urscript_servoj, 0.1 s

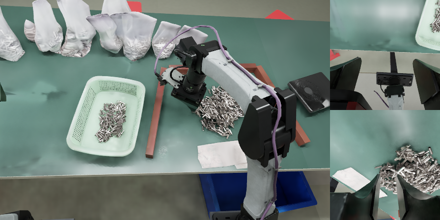R joints 22 124 108 -72 -3 -42, 382 -175 90, 2 6 -100, 90 -44 -1, 26. L joints 11 85 111 -88 4 10, 271 356 317, 46 2 -89, 1 -100 -1, 87. Camera 2 3 736, 48 -10 -87, -5 -99 9
servoj([0.3810, 2.1685, 1.8893, -1.2506, -0.0500, -0.7408]) # right
rq_move(178) # right
servoj([0.1989, 1.4887, 1.9325, -1.5371, 0.0761, 0.1682]) # left
rq_move(0) # left

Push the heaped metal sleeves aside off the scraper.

servoj([0.4304, 2.2657, 1.9241, -1.2344, -0.0026, -0.8716]) # right
rq_move(180) # right
